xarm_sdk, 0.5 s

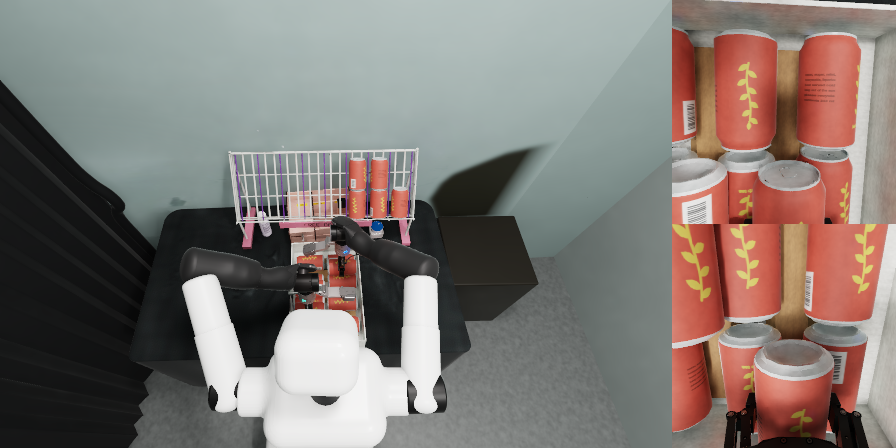R 493 -39 87, 0 -1 -100, 100 4 -1, 63. L 312 74 91, -1 0 -100, -100 -5 1, 63. Camera -101 -23 1324, 54 0 -84, 1 -100 0
right.set_servo_cartesian([493.1, -39.2, 87.3, -179.7, 0.4, 92.6])
right.set_gripper_position(740)
left.set_servo_cartesian([312.0, 73.6, 91.2, 179.5, 0.2, -87.0])
left.set_gripper_position(739)

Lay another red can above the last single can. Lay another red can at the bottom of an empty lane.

right.set_servo_cartesian([516.2, -60.2, 159.2, -184.7, 7.3, 101.0])
right.set_gripper_position(598)
left.set_servo_cartesian([333.6, 83.5, 145.7, 187.2, -8.1, -78.5])
left.set_gripper_position(600)
